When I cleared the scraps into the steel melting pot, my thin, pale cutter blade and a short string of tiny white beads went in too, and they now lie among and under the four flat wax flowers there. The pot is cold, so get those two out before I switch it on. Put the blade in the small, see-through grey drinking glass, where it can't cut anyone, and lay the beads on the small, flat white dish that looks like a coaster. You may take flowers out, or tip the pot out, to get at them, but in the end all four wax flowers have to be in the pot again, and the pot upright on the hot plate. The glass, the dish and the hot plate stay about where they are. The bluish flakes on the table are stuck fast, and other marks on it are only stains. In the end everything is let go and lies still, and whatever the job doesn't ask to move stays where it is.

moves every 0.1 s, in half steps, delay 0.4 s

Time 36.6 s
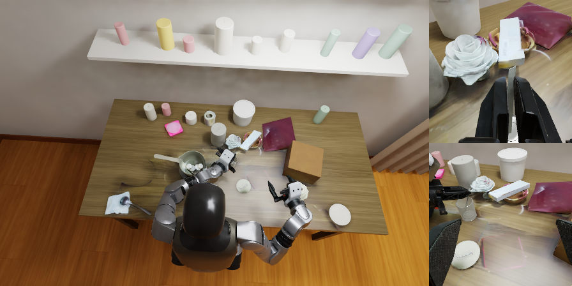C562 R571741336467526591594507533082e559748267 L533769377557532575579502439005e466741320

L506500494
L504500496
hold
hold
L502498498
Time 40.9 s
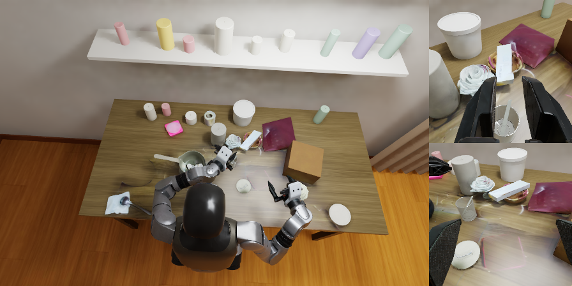C562 R571741336467526591594507533082e559748267 L530747370559530575578501438021e458737322

done
